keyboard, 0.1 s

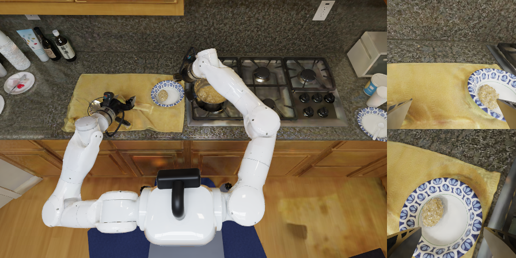R -57 884 782, -42 79 44, 87 22 44, 58. L -322 891 677, 23 41 88, 97 -13 -19, 85. Camera 1075, 1 87 48, 100 -1 0

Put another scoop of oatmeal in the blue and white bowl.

R> d13 r1 s1 i1 q4 l1
